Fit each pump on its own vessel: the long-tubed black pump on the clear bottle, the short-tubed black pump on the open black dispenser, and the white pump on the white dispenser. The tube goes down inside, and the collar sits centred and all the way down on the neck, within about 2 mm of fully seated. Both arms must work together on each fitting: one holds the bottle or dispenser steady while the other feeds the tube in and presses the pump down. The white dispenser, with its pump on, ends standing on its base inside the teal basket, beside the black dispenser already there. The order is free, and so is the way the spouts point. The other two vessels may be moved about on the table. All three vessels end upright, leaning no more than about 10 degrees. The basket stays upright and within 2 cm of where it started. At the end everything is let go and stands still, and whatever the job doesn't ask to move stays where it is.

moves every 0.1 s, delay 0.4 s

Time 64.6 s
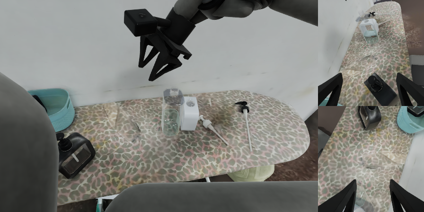C546 R493554329444582489446474580045e599522291 L431558294583538541529534411071e429497215

R515503507502497497500 L507494504501505503500
R515503507502497497500 L507493505501505503500
R515503507503497497500 L507493505501505503500
R514503507503497497500 L508494504502505503500
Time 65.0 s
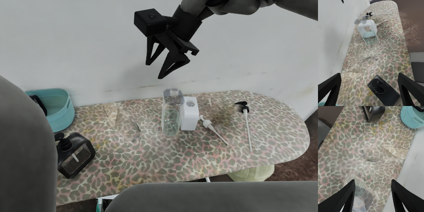C546 R498554331448585489441473576049e601521289 L432555295583541538523537410075e429497215

R514506507502498497500 L508495505502505503500
R515507506502498498500 L508496505501505503500
R515508506502497498500 L509495506502506503500
R516507506501497497500 L509496505502506503500
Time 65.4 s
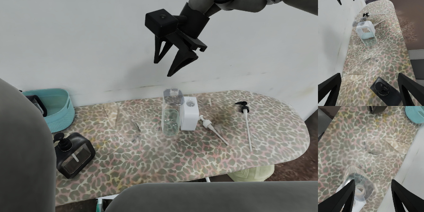C546 R503555334452587490437473573049e602520287 L434552297584543534516539409075e429497215

R515507506501498497500 L509496505501505503500
R515507506502498497500 L509496506501505503500
R515508506502497497500 L509496505502505503500
R514507506502497498500 L509496505501505503500
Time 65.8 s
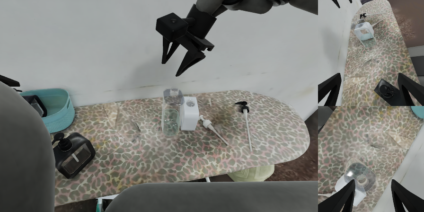C546 R508556336455589491433473569049e604520286 L437550299584546530509541409075e429497215

R514508506502498498500e503497495 L510497505501505503500
R515509505501498497500e502496494 L510498506502506503500
R515509505502498497500 L510499506502505503500
R513507505503497498500 L510498507502505503500
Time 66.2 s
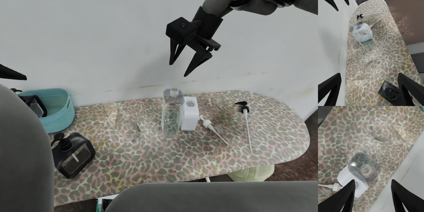C546 R514558338458591492430474566049e605520284 L439548301583549526503543410075e428497216

R514509505502497498500 L510497507502505503500
R515510505501498497500 L510497507502504503500
R515511504501498497500 L510498507502504503500
R514510503501498497500 L510497508502504503500e498498507
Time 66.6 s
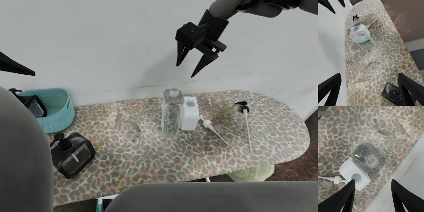C546 R519560340461592493427474563049e606519283 L442547303583552521495544410075e427497217

R514511504501498498500 L511498508502504502505e498498508
R514512504501498498500 L510502506501504502505
R514512504501498497500e501497496 L508504505501503502500
R514511504501498497500e500496496 L511501508502504503500
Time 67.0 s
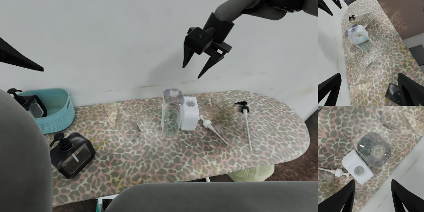C546 R524563342464593494424475560049e607520281 L445545305581556517487545412075e426497218

R514510504502498498500 L512500508502504503500
R513508505503498499500 L511500508502504502500
R513510505502498498500 L510500508502504502500
R513511504501498498500 L511500508502504502500
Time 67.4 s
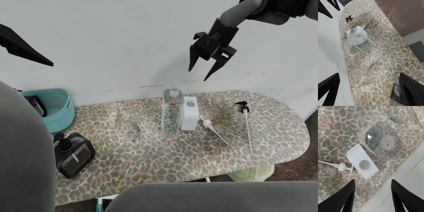C546 R529567343468594494422477558049e608520280 L449545307580559513481546413079e425497221

R512511503501498498505 L512500507503504503500
R513511504501498498505 L512501507503504503500
R513512504501498498500 L512501508502505502500
R513512504501498498500 L512501508502505502500
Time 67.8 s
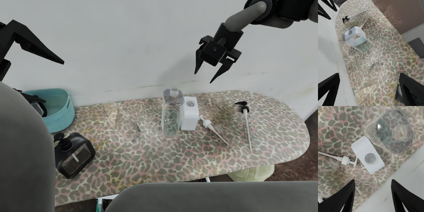C546 R534570345471595496420478555049e609519279 L452546310578562510474546415079e424497223

R513511503501498498500e500499498 L511502507502504503500
R513511504501498498500e500498498 L511503507502504503500
R513511504502498498500 L512501508502504502500
R512509504502498499500 L512501507502504502500
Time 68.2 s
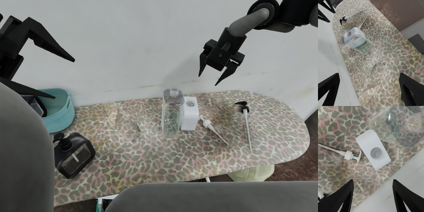C546 R538573346473596497417479552053e609520279 L456546312576565506467546418079e422498226

R512510503502498499500 L512502507502504503500
R513513503501498498500 L513503507503504503500
R512513502 L514502508503505502500
R512513502501498498500 L513503507502505502500
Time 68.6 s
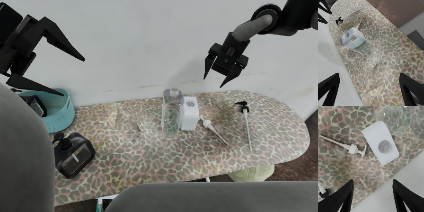C546 R543576348476597498416480550053e609520278 L459547314573568503461546420079e421499229

R512513503 L512503507502504503500
R512513503501498499500 L511505506502504503500
R513513503501498499500 L513504507502504502500
R512511503501498498500 L513503508502504502500
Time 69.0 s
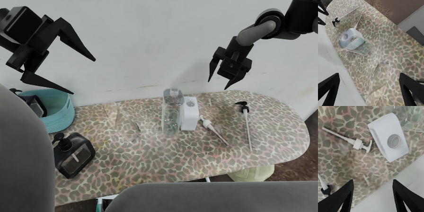C546 R548580349478598499414481547053e610521278 L463548317570571500455546423079e419500232

R512511503 L513503507502504502505
R511512503501498499500 L513504507502504502505
R512513503501498499500 L513505507502505503500
R512512503501498498500 L513505507502505503500
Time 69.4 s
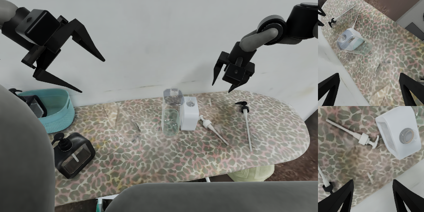C546 R553584350481598500412483545053e611523278 L466549319567574498449544427079e418502236

R512512503 L513506506502505502500
R512512503501498499500 L512506505501504502500
R512513502501498499500 L512506506501504503500
R511512502501498499500 L512505506502505503500
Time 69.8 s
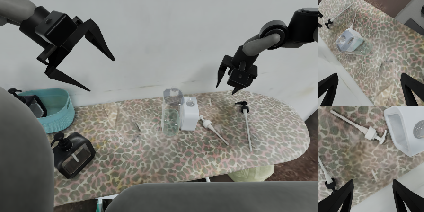C546 R557588352483599501411484543053e611524278 L470550321563577496443543430083e417503240

R511511502501498499500 L512506505502505503500
R512512503501498498500 L512507504501505503500
R512512502 L512508504501505503500
R511512502501498499500 L512508505501505504500
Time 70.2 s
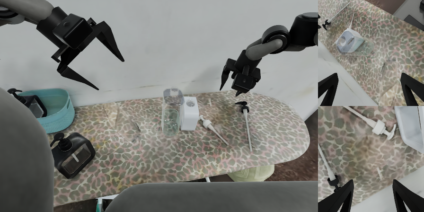C546 R562591353485599502410486540053e611526278 L474552324560580494438542434083e416505245

R511512503501497499500 L511507505501505504500
R511513503501498498500 L512506505501505503500
R511513502501498499500 L511507506501504503500
R508512501501497499500 L510507505501504503500
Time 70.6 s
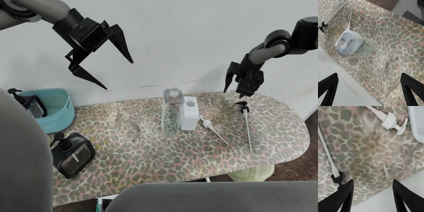C546 R566595354488599503409487538053e612527278 L478554326556582492432540438083e416507250

R511511503 L509507506501504503500
R510511503500498499500 L509507506501504504500
R510512503501497499500 L509507507501504504500
R509512502501497499500 L510507507502504503500
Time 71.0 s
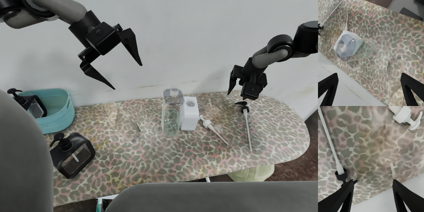C546 R572598356490599505407489536053e612529278 L483556328552585490427538443083e416509256

R509512502500498499500 L509506507502504503500
R510511503500498499500 L509507506501504503500
R509512503501497499500 L509507507501504503500
R509512503501497499500 L509507507501504503500
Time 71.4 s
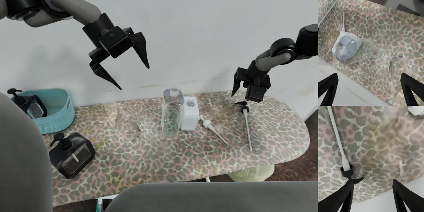C546 R577601357493600506406491533053e612530279 L486559330547587488422535448083e416512261

R509511503500497499500 L509506507501504504506
R510509503500497499500 L509506506502504504506
R510509504501497499500 L509506506502504503500
R510509504501497499500 L509505506501504503500
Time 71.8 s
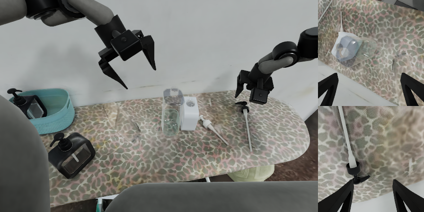C546 R582604359495600508405493531053e612532280 L490561332543589487418532453083e417514266

R510510503500497499500 L509505507501503503500
R510509503500497499500 L510505507502504503500
R510510503501498499500 L509506507502504504500
R509509503501498499500 L508505506501504503500
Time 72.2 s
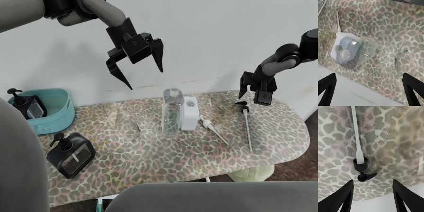C546 R587607361497600509404495528053e611535281 L493563333538592485414529458088e419517271

R505508500 L510505507501504504500e512498513
R500506499 L511506508502505505500e515495515
R497504499 L514505508503507505500
R497503500 L514504508503507505500
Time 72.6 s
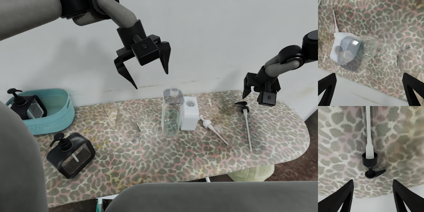C546 R592609363500599511403497525053e611537282 L496565335533593485411525463088e422519277

R497503500 L512506507502506505500
R499503499 L510504505501505503500e514492510
R500503499 L509502505501505503500e516488508
L510500507502505503500
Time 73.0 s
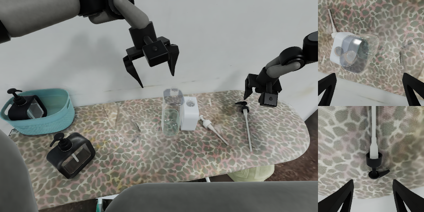C546 R593610363500599511403497525053e611537282 L500567338525595484407519469088e426518282

L513498507503505503500
L510502505502505504500
L507502505501504504500e516489506
L507502505501504503500e518485505
